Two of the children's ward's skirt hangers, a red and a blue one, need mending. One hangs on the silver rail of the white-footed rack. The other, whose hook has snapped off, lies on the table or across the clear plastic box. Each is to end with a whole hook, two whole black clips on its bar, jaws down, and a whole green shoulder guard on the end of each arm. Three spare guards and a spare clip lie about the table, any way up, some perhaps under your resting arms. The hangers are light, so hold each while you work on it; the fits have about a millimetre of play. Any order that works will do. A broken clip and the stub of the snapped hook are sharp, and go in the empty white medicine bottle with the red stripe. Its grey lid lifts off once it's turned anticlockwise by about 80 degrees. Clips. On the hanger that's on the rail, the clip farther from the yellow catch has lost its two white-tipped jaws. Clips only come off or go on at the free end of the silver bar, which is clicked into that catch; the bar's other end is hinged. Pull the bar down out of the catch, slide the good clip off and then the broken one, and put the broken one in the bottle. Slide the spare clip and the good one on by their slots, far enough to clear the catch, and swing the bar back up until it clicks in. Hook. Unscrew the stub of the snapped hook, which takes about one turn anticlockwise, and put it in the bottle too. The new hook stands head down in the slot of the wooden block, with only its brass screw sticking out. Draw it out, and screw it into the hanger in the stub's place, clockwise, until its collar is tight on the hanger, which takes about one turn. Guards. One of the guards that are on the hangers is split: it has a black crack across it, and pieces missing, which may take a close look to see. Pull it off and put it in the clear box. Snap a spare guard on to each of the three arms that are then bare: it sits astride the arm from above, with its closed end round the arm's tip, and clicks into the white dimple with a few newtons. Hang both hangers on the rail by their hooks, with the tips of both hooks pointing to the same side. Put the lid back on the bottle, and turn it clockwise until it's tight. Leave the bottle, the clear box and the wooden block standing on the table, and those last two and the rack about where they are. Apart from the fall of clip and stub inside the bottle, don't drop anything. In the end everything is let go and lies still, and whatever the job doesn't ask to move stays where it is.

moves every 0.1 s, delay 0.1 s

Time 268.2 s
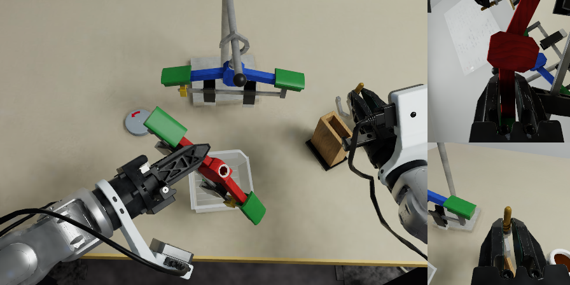C562 R548618328479511597597488522009e576594251 L497616309578514561462588530014e423614255

R484493489519498487492 L497478487
R485493488519498487492 L496475486498501500490
R484493488518498486492 L495474485496502500490
R484495487518498486492 L495478487493503499490
R484496487518499487492 L496483489490504498490
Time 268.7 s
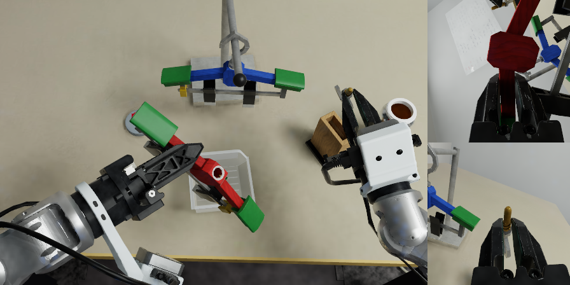C562 R542614324478487597592464516009e576597253 L495605303579516560462588527014e421608253

R485497487518499487492 L496489494489503498490
R485497488519499486492 L495493498489503498490
R486499488518499485492 L495496500489503498490
R486500488518499486492 L494497501488503498490
R487500488518500486492 L493498501488503498490
